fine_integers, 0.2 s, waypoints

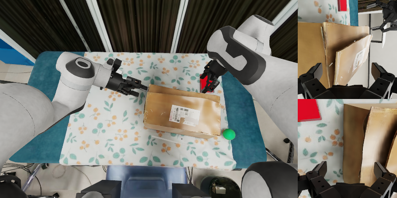R 578 -257 202, -21 27 -94, -96 10 24, 85. L 509 32 240, -13 -86 -49, -7 -49 87, 85. Camera 244 -14 848, 36 2 -93, 4 -100 0
57794,-25701,20179,-20141,23175,5438,8496,50874,3151,24011,20815,-1470,-933,8499

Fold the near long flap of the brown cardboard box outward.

57637,-25736,20234,-20136,23187,5478,8496,50766,3354,24420,20886,-1450,-861,8500
